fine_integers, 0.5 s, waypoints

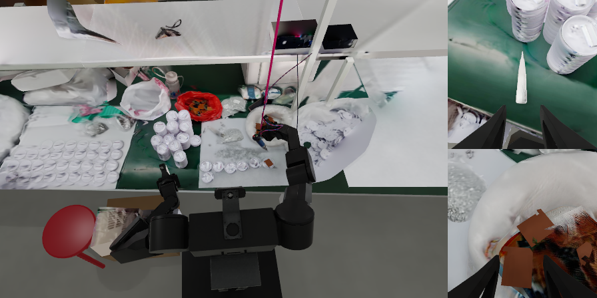R 634 -248 47, 52 46 -72, 66 -75 1, 47. L 366 282 92, 65 17 -74, 26 -97 1, 37. Camera -182 32 1351, 48 -3 -88, -8 -100 -1
63352,-24840,4724,-25150,-9569,-10236,4679,36624,28177,9237,-28253,-3810,-10987,3680

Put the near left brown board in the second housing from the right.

63330,-24416,4029,-25040,-9578,-10105,4776,36621,28157,9232,-28269,-3809,-10959,3790
